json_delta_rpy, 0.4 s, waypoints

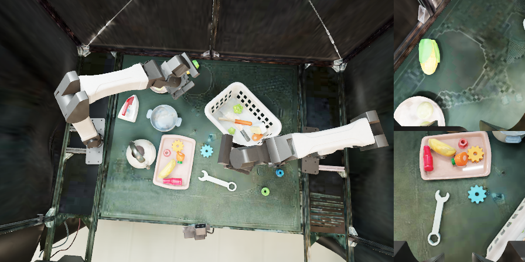R -79 -128 155, -2 46 -89, 98 -15 -10, 41. L 225 122 91, 32 -32 -89, -81 -57 -9, 61. Camera -155 15 1030, 21 1 -98, 4 -100 0

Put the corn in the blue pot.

{"right": {"position": {"x": -73.5, "y": 33.9, "z": -82.5}, "rotation": {"roll": -2.2, "pitch": -0.8, "yaw": -6.9}, "grip": 0.64}, "left": {"position": {"x": 113.7, "y": -32.0, "z": -9.1}, "rotation": {"roll": 0.2, "pitch": -4.4, "yaw": 6.1}, "grip": 0.91}}
